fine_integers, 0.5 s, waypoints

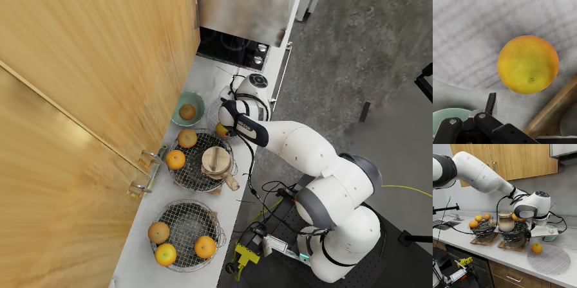R 602 -127 284, 14 29 -95, -81 58 6, 88. Camera 353 220 1510, 18 -20 -96, -76 -65 0
60201,-12676,28436,-12981,25594,2873,8800

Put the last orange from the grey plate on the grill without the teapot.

60907,-12402,21233,-13044,25591,2447,8787
